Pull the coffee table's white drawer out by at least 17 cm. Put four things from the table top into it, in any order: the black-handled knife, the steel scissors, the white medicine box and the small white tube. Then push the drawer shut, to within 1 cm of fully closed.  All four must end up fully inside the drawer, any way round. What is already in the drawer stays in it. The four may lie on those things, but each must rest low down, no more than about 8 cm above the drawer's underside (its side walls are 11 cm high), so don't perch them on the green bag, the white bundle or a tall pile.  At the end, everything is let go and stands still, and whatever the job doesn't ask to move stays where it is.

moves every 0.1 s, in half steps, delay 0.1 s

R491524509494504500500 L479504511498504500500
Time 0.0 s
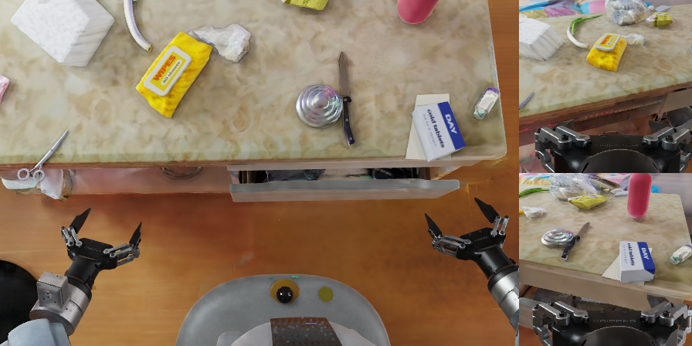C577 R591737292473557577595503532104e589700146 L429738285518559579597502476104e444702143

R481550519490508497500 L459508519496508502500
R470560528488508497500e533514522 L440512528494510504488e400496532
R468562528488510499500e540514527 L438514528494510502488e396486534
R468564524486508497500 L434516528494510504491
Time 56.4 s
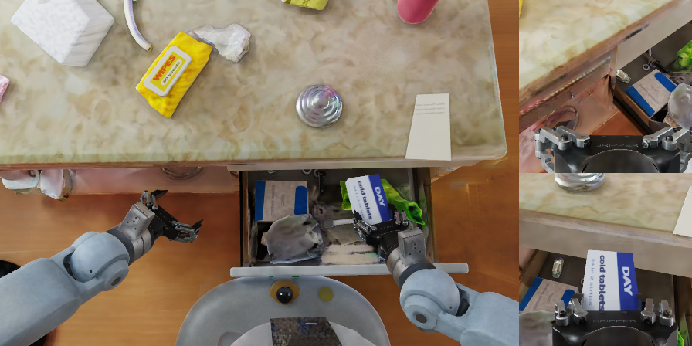C577 R557775295483576563597500525067e646686208 L458773295535582546579500439103e375659212

R476546499
R478548499
R472554504498502498490
R462568500
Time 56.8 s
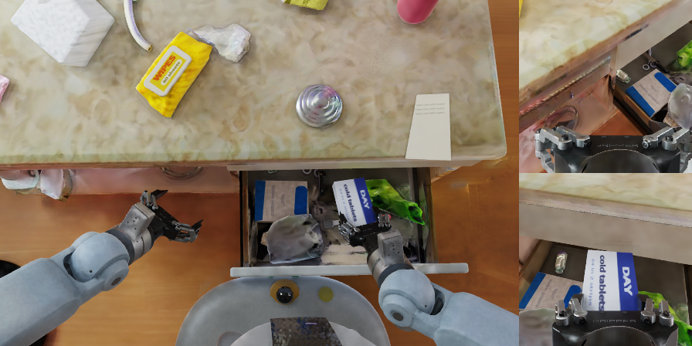C577 R551785295484577562597500524067e639698206 L458773295535582546579500439103e375659212

R478544503
R477544511e464542494
R468550526502502500490e452552497
R466556526
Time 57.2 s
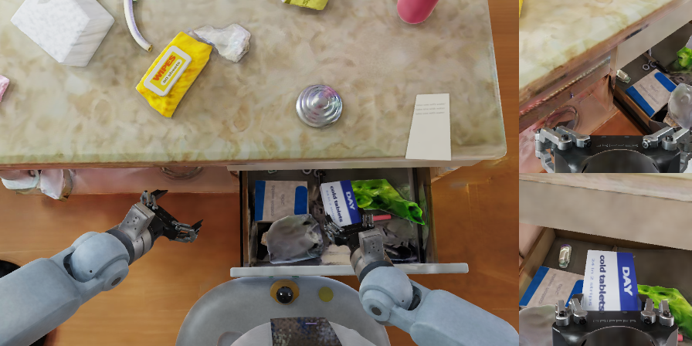C577 R544794297485576563597501523067e631708206 L458773295535582546579500439103e375659212

R472550536502502500490
R471544548504502500490
R477532545506502500490
R481532545506502500490
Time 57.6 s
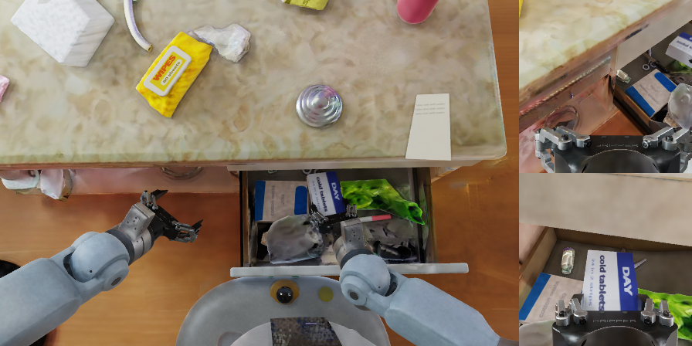C577 R538802305485575565598501522067e621717209 L458773295535582546579500439103e375659212

R477532553504502500490
R479524551504502500490e457532515
R481524553504502498490e455530515
R481532555504504500490
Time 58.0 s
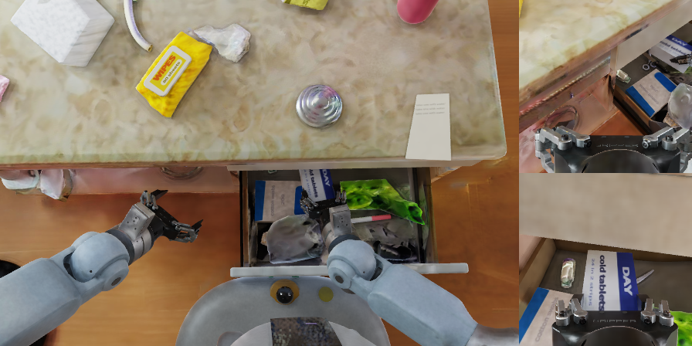C577 R533807315485573567598500521067e614722213 L458773295535582546579500439103e375659212

R483524551
R485524551506502498490
R478528557506502498490
R479526547
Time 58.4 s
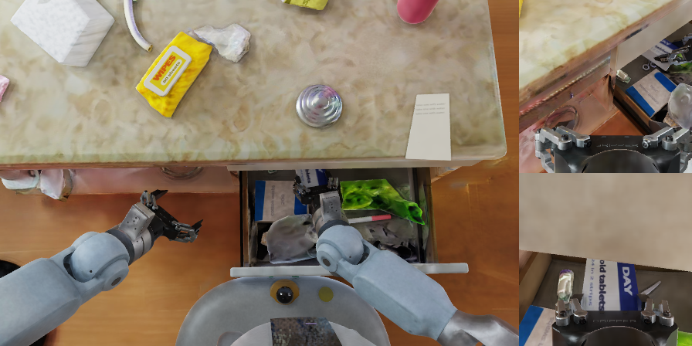C577 R528812326486570570598500519067e605727219 L458773295535582546579500439103e375659212

R485532547504502500490
R483540553506502500490
R484536539
R494542526e461512516
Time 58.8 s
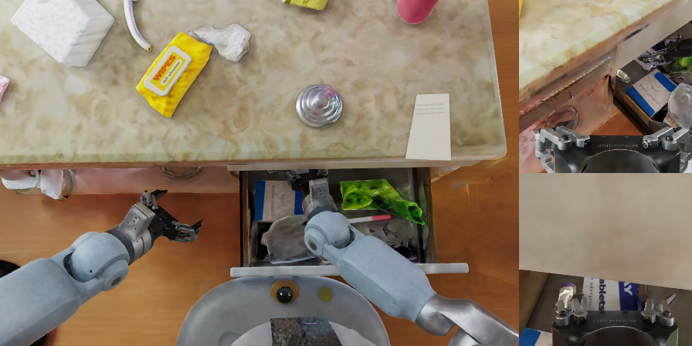C577 R524818335486568572598501518067e597730225 L458773295535582546579500439103e375659212

R495552520e459512513
R497560512
R503556510
R504546502
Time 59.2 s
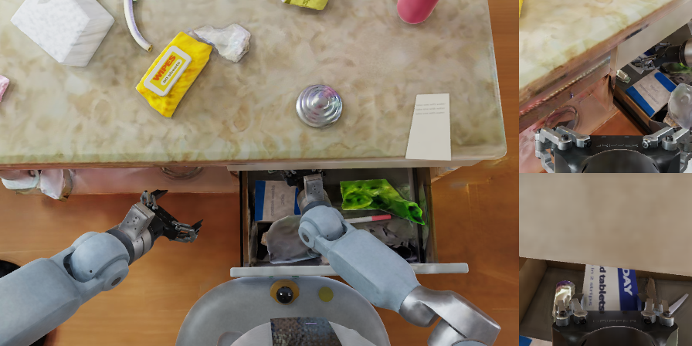C577 R523826338486568572598501518067e591732227 L458773295535582546579500439103e375659212

R502536500
R502520500502500500517
R502508500502500500517
R500502498500500500515
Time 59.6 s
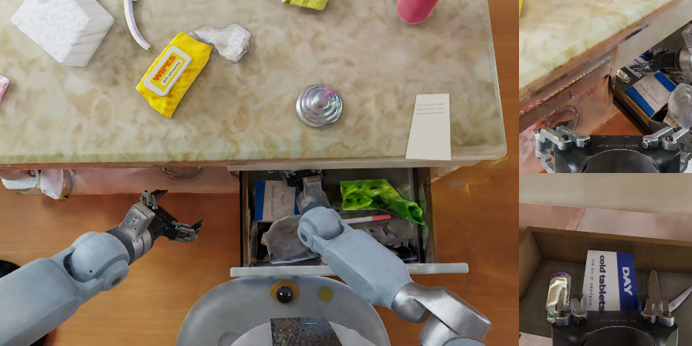C577 R524832339487567573598500518078e587732229 L458773295535582546579500439103e375659212

R498502498500500500505
hold
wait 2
R502484496
R502468494
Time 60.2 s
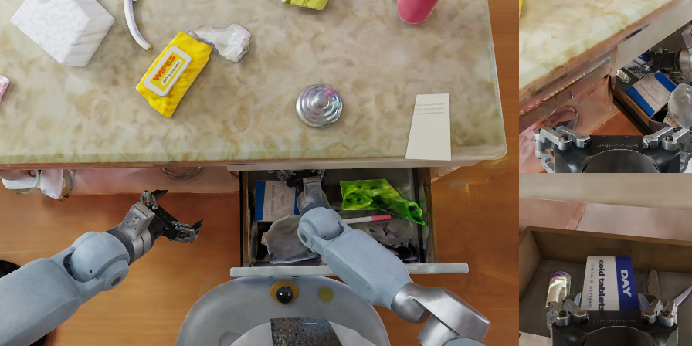C577 R523831338487567573598500518082e589732228 L458773295535582546579500439103e375659212

R504440492
R503424490
R498446496
R494476502
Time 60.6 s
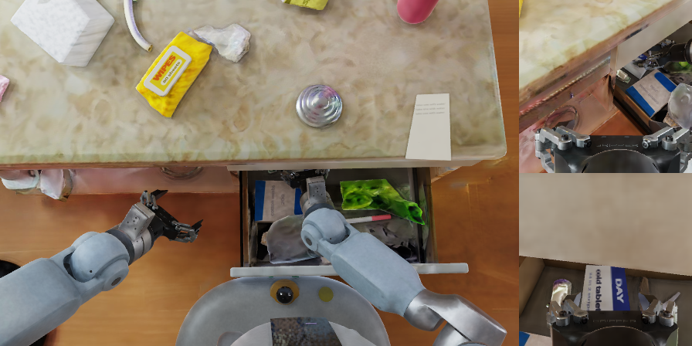C577 R524820336487567573598500518082e594731225 L458773295535582546579500439103e375659212

hold
hold
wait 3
R507484480498500500500
R515470459
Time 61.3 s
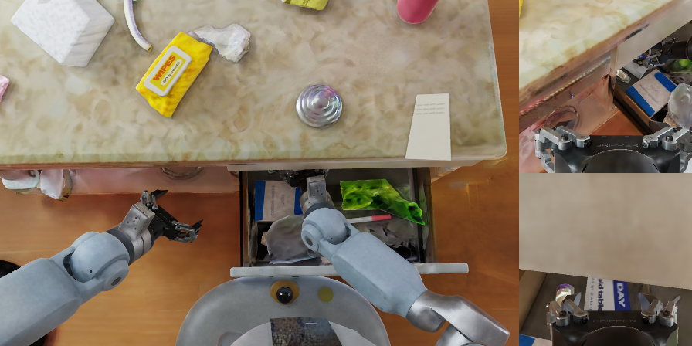C577 R525819335487568572598500518082e596730223 L458773295535582546579500439103e375659212

R519462447494500500493
R520462441492498500493
R523456447494498500494
R514472465
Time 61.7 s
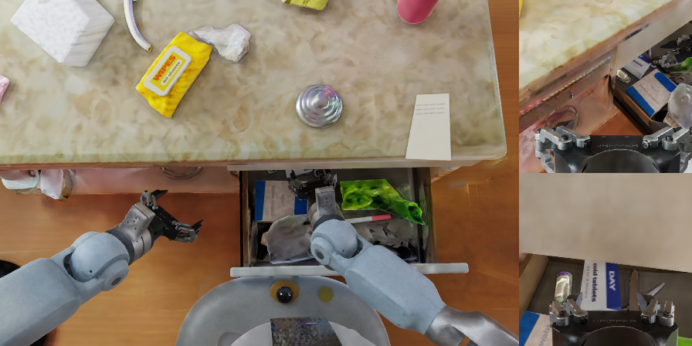C577 R531813324488572569598499518076e604727217 L458773295535582546579500439103e375659212

R512472465496500502493
R521468453494500500494
R530462442492498498495e537478452
R512472465e520488467
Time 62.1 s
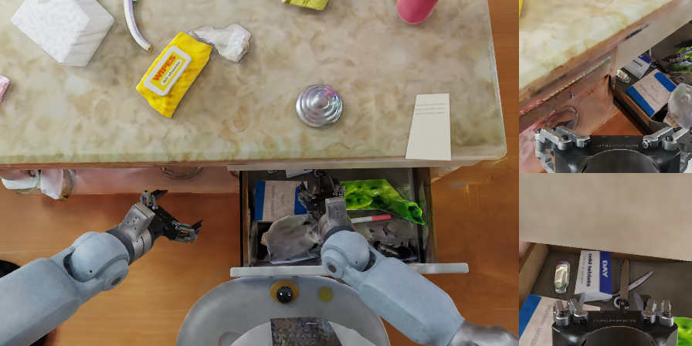C577 R535807315488575565598499519070e611724211 L458773295535582546579500439103e375659212

R514474465496500502493
R525472453494500500494
R532470440492500498495
R514478463
